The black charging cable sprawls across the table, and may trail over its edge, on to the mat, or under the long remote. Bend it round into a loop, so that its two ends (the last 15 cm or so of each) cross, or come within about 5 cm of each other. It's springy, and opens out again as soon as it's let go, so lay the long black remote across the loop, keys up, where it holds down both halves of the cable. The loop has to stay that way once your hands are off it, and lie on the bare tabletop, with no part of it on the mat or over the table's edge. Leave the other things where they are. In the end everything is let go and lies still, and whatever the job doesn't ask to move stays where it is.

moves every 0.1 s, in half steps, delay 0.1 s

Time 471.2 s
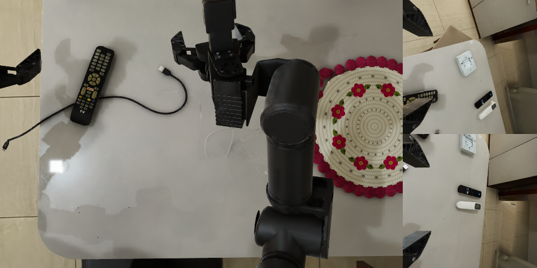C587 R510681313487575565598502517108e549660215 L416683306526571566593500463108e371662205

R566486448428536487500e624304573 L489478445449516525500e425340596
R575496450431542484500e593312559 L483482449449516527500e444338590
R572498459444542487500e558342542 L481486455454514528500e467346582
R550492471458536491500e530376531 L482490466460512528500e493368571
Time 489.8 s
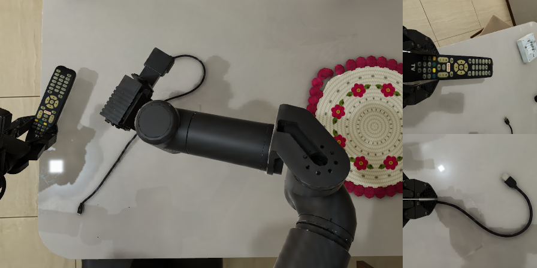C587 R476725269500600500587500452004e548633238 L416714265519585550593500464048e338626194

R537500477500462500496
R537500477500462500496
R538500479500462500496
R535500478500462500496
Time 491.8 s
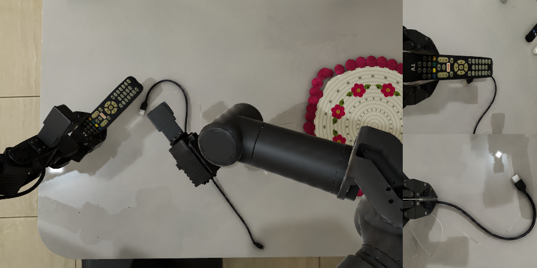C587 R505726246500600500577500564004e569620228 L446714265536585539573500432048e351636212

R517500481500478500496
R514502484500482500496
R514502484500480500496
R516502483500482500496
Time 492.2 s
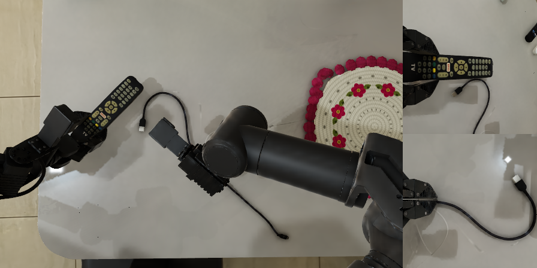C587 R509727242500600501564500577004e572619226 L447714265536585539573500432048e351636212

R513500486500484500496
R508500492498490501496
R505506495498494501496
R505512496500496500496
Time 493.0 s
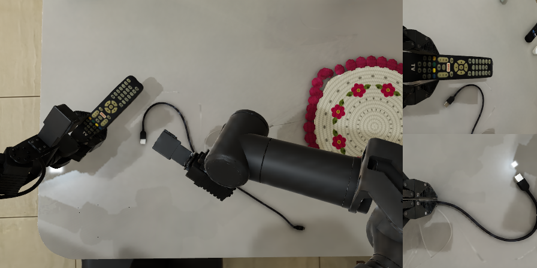C587 R512729240500600501555500583004e573619225 L446714265536585539573500432048e351636212

R499502496
R499502496
R499502496
hold
hold
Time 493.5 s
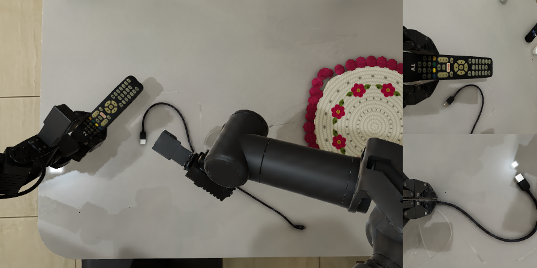C587 R512729240500600500555500583004e573620225 L446714265536585539573500432048e351636212

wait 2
R500500500500498500522
R500500500500500500522
R500500500500500500518
R501500502500500500507
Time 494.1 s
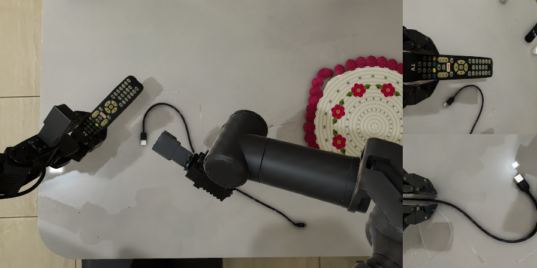C587 R512729239500600500555500584020e573620225 L446714265536585539573500432048e351636212

hold
hold
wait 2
R506470498
R511442495
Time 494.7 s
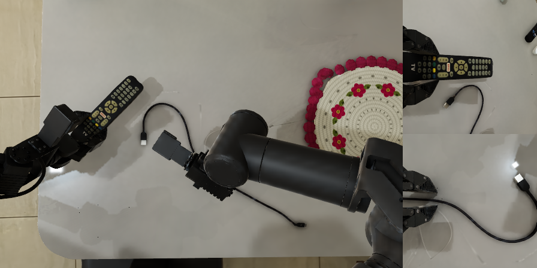C587 R513728239500600499555500584024e573619225 L446714265536585539573500432048e351636212

R507454504
R528480496502498501500
R554492477501494502500
R563494472
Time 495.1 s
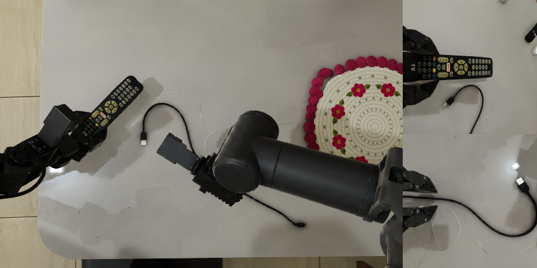C587 R517722237500600500553500585024e578615220 L446714265536585539573500432048e351637212

R561494472502496499500 L530502502501502498490
R564496469 L559504502503504495490
R562498468500496500500 L570504499504504493490
R562498468498496501540 L566510498505502495490
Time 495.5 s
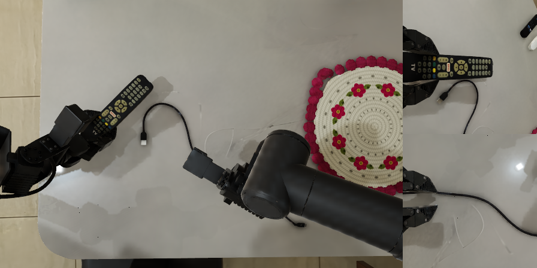C587 R530722232500600501550500587024e587613207 L454714266539583540572500431048e355639215

R564496468500496500540 L568516499503502497490
R562496468500498500536 L568516498503504495490
R561498466498498501518 L566520500505504495490
R563498466500496500508 L566528498503504497490
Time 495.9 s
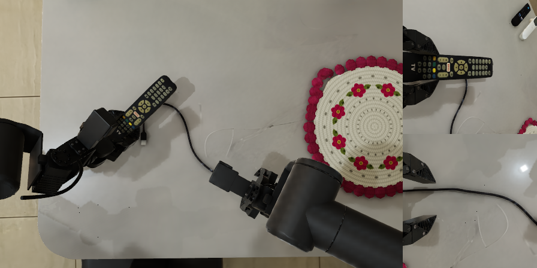C587 R543721226500600500547500588064e593610191 L467716267542580542571500429048e364645219

R559498465 L565530494501504498490e551542504
R557500459498498501500 L541528499e534534495
R559502460498496501500 L520528498501500498490
R557502459 L510524499
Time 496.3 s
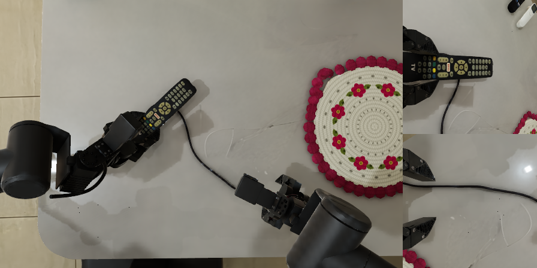C587 R556721221500600501544499590069e595607173 L478722267544579543569500428048e372652220

R536500473498500501500 L509516495
R532500481498498501500e495472476 L505506496
R531500485e496470478
R536502480
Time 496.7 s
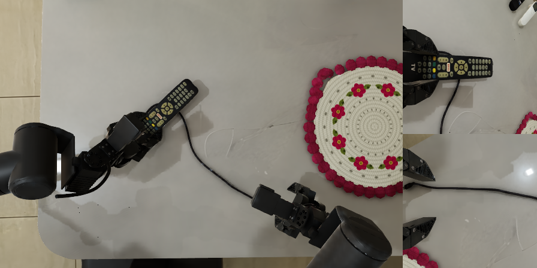C587 R563721216499600500542500591069e594602163 L479724266544578543570500428048e373653219

R527500484499500498500
R522500490
R518500491
R516500491
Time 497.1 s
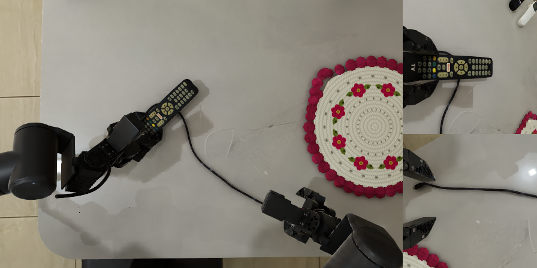C587 R568721214500600500541500591069e593598160 L479724266545578543569500428048e373653219

R514498492500498500500
R515498494
R515500494
R510500497
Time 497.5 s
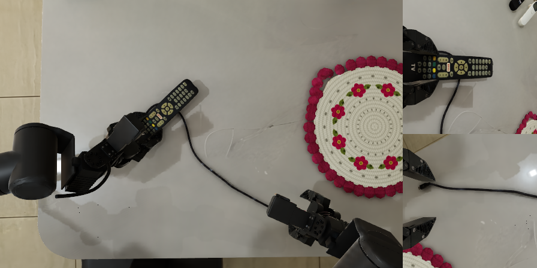C587 R570721212499600500540500592069e593597158 L479724266545578543569500428048e373653219

R503500497
R502498499
hold
R499502496500502500493 L502500499
R497506490500506500493
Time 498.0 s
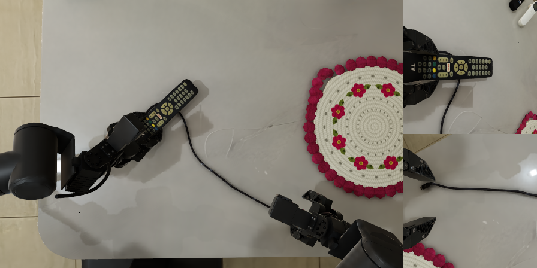C587 R571721212500600500541500591068e593596157 L479724266545578543569500428048e373653219

R494508485500508500495
R494504493
R494504493500504500492
R494506493500508500492
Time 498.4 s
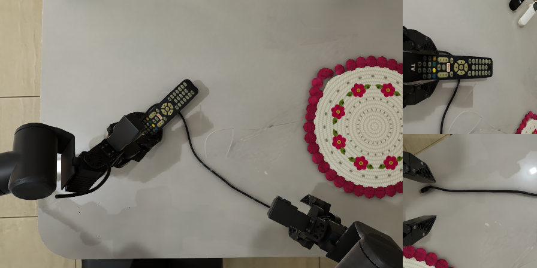C587 R571723210500600500544500590062e593597157 L479724266545578543569500428048e373653219

R491508490501508502494
R493504496
R494504493500504500492
R494506493502508499492
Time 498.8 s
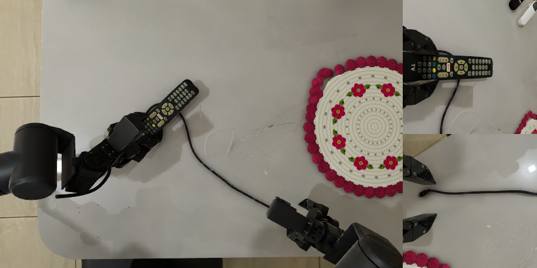C587 R570724208500600500548500588055e593598157 L479724266545578543569500428048e373653219

R491508490500508500494
R494504493
R493504496501504502492
R494506493502506501492 L500502500
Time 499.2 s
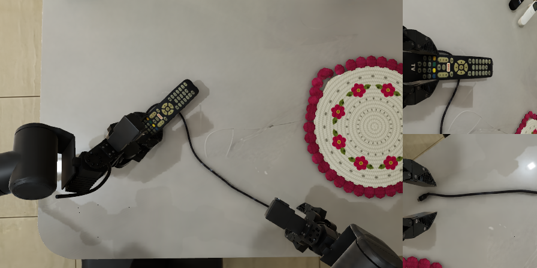C587 R569725206500600500552500585048e593599157 L479724266545578543569500428048e373653219

R493508490502508499494 L500502500498500499490
R496506493
R493506496501504502492
R495508495501504502492
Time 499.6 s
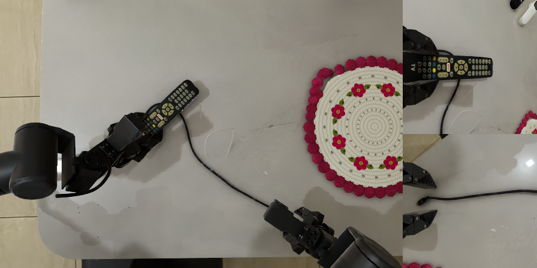C587 R569726205500600500556500583041e593599156 L479725266545579543569500428048e373653219

R497508497500504500494
R498508501500502500491
R499510502500500500492
R499510502500500500494 L500502500
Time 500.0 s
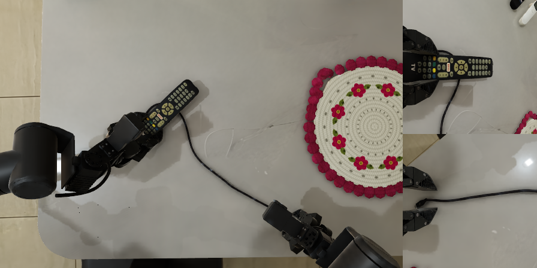C587 R568728204500600500557500582032e593600157 L479724266545579543569499428048e373653219

R497508503 L500504500
R499506502 L500506500
R499506502 L501508498
R499506502 L501508496
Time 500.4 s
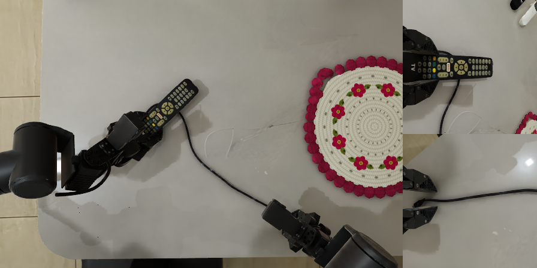C587 R568730204500600500557500582028e593601158 L479725267545578543570499428048e373654219

R499504502 L503508495
R499504502 L501508498
R500500500 L500500500
L500500500
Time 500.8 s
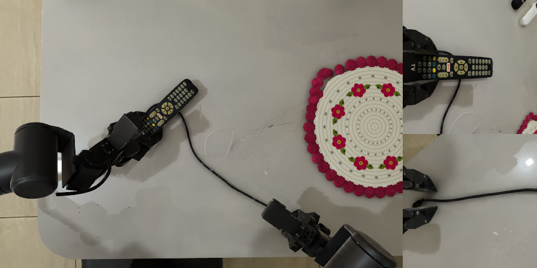C587 R568730204500600500557500582028e593602158 L479726267545578543570499428048e373654219

R500498500
hold
hold
L501502502
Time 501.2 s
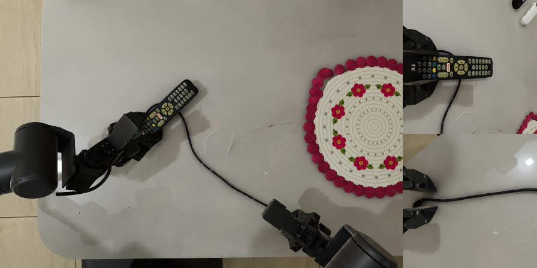C587 R568730204500600500557500582028e593601158 L479726266545579542569499428048e373654219

L500504500
L500506500
L501506498
L501508498
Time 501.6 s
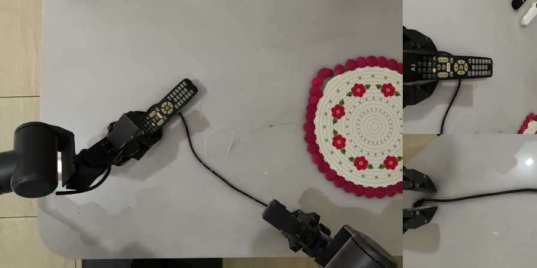C587 R568730204500600500557500582028e593601158 L479726267545578543569499428048e373654219

L501508498
L500500500
hold
hold
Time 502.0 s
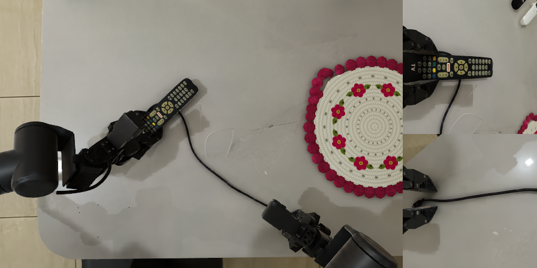C587 R568730204500600500557500582028e593601158 L479727267545578543569499428048e373654219

hold
hold
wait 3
R500500500500500500471
R500500500500500500471
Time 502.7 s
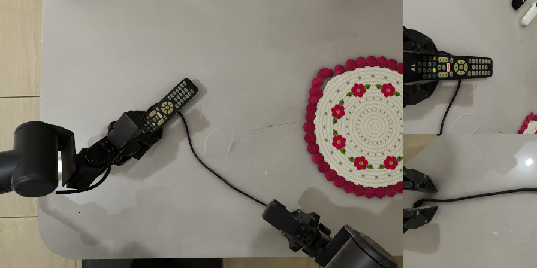C587 R568730204500600500557500582024e593601158 L479727267545578543569499428048e373654219

R500500500500500500480
hold
hold
hold
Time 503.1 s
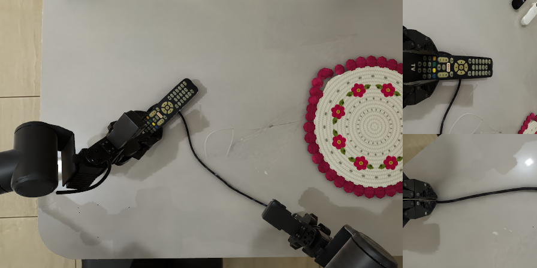C587 R568730204500600500557500582004e593601158 L479727267545578543569499428048e373654219

R501482504500498500496
R505464509500496500496
R517474537499482498496
R525490559499468498496
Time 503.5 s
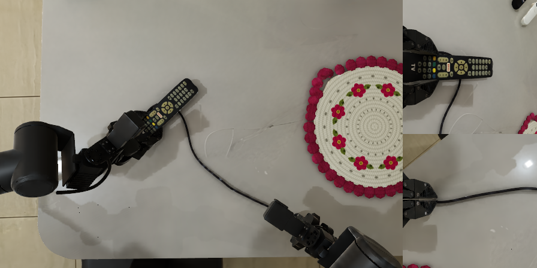C587 R569726206500600500554500584004e593600157 L479727267545578543569499428048e373654219

R518498549502476499496
R519500545500478500496
R525500558498470501496
R522500550501476498496
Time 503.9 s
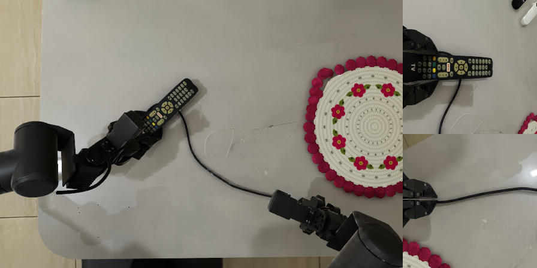C587 R572725216500600499536501593004e594599161 L479727267545578543569499428048e373654219

R520500548501476498496
R519500559498468501496
R518498551500478500496
R514500548502478499496
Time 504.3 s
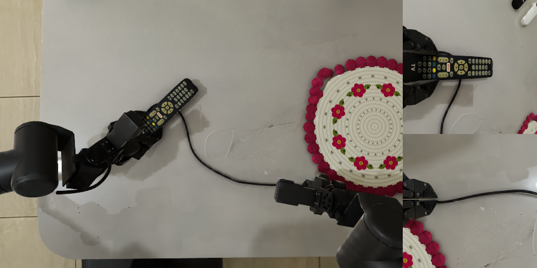C587 R576725227500600499517500599004e594601167 L479727267545578543569499428048e373654219

R507500554500466500496
R506500559500460500496
R504500551502462499496
R501502548502462499496
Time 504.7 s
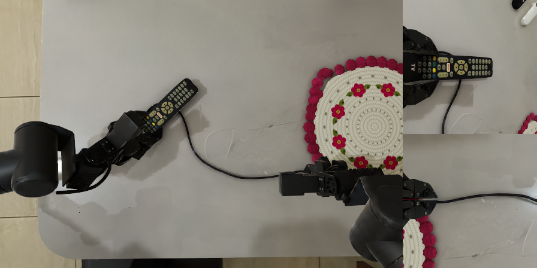C587 R577724237500600500492500600004e595603173 L479727267545578543569499428048e373654219

R497502547500462500496
R493500550500462500496
R492498552502462499496
R492498554502462499496
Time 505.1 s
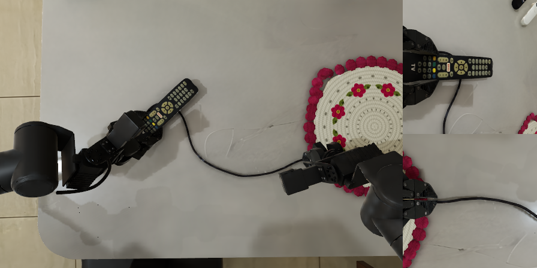C587 R576725245500600499464501593004e595607179 L479727267545578543569499428048e373654219

R492498552500462500496
R488498553502462499496
R486498554502462499496
R484498552502462501496
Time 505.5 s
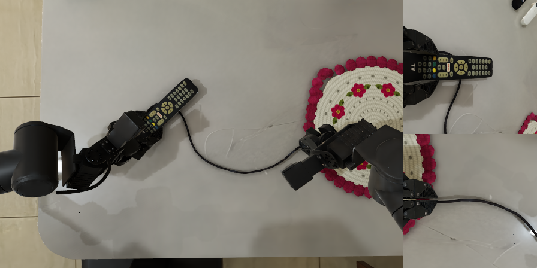C587 R574725254500600499439501579004e593611188 L479727267545578543569499428048e373654219

R484498554502462501496
R482498553502462499496
R478498554502462499496
R475496553502462501496e475530553
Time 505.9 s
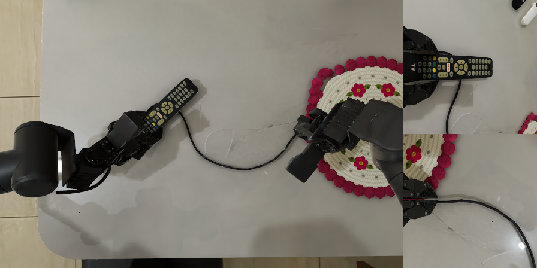C587 R571725263501600499419501559004e590615198 L479727267545578543569499428048e373654219

R477496552502462501496e473530553
R473502545501462502496
R471502544500462500496
R467496553501462502496
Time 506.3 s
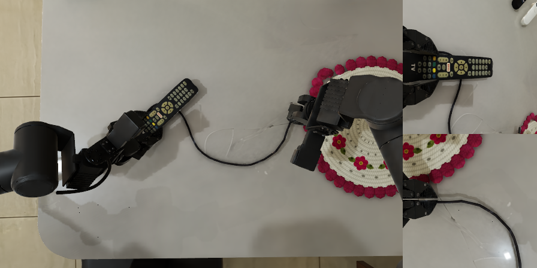C587 R567725271501600499406501533004e585620208 L479727267545578542569499428048e373654219

R464496556501462502496
R459496555502462501496
R458496551502460501496
R457496545501460502496
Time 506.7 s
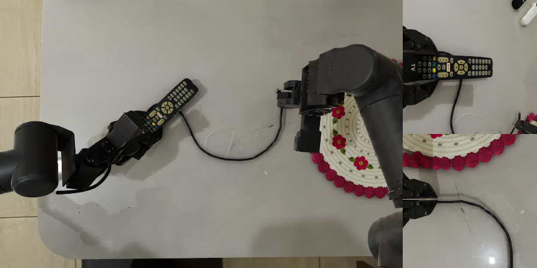C587 R560726280500600500400500505004e576622221 L479727267545578542569499428048e373654219

R456498542500462500496
R449498541502462499496
R445498540502460499496
R439498536500460500496
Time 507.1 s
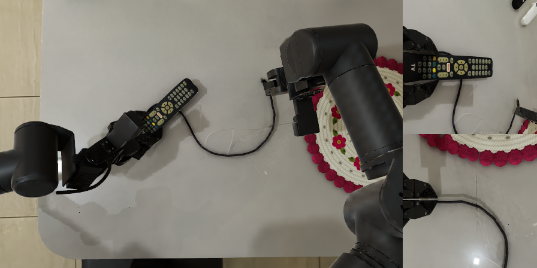C587 R552726288500600500403500477004e567621230 L479727267545578542569499428048e373654219

R438498532500460500496
R436498531500460500496
R433500529500458500496
R429500528500458500496
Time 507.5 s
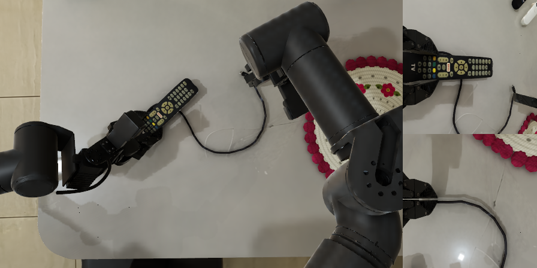C587 R540726294500600500413500450004e558620237 L479727267545578542569499428048e373654219

R428502526502460499496
R453500517502476499496
R452502514500478500496
R441502521500472500496
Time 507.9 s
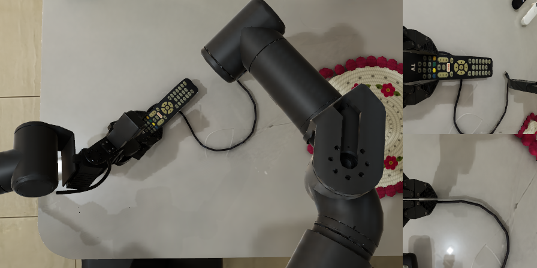C587 R528727298500600500427500432004e549619242 L479727267545578542569499428048e373654219

R441502519500474500496
R447502517502476499496
R439504519502472499496
R436502516500474500496
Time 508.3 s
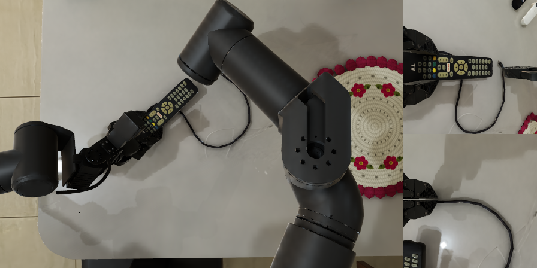C587 R517728302500600500441500419004e541619245 L479727267545578542569499428048e373654219

R437500514500478500496
R433500513500478500496
R448500508500484500496
R450498500502486499496
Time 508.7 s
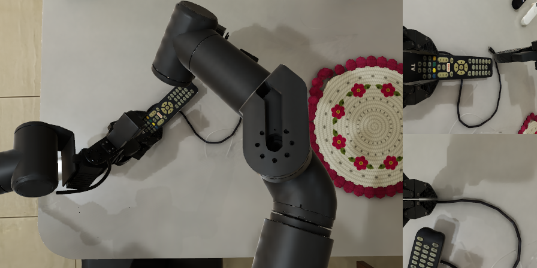C587 R504729303499600499455499411004e532619247 L479727267545578542569499428048e373654219

R443498495502484499496
R448498494500486500496
R453498480500488500496
R450496468502488499496
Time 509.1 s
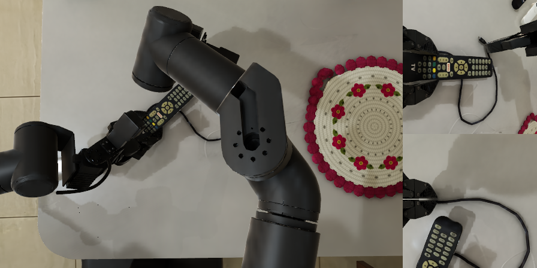C587 R495729302500600500463500407004e526619248 L479727267545578542569499428048e373654219

R455496473500492500496
R459496474498494501496
R463496471500494500496
R457496466501492502496
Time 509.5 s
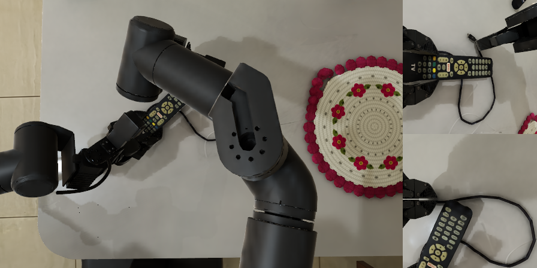C587 R487729296501600500468501405004e525619248 L479727267545578542569499428048e373654219

R474498480
R481498485
R482500482e499514498
R478500479498498501496e499516496
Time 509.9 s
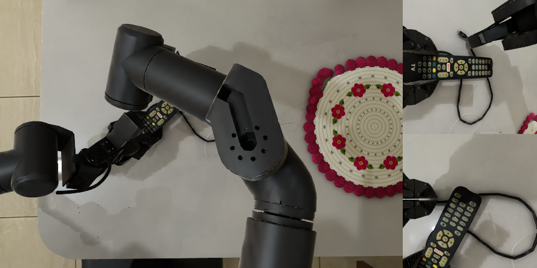C587 R482729292501600501470501405004e524619248 L479727267545578542569499428048e373654219

R480502481
R484500486
R484500486499498502496
R484500486
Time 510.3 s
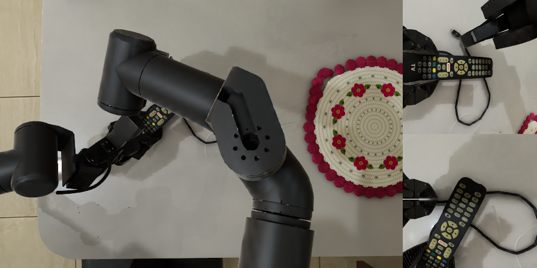C587 R480729290500600500471501404004e524621248 L479727267545578542569499428048e373654219

R486500487500498500496
R489500491
R492500492
R495500495
